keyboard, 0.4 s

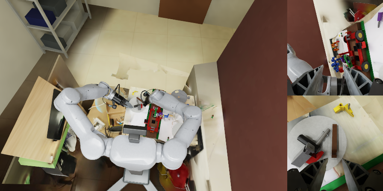R 42 1296 648, -33 89 31, 63 -3 77, 25. L -63 1117 511, 84 41 -35, -33 90 27, 35. Camera 1355, 2 88 48, 100 -2 0

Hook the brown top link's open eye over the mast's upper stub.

R> a4 f10 w4 k1
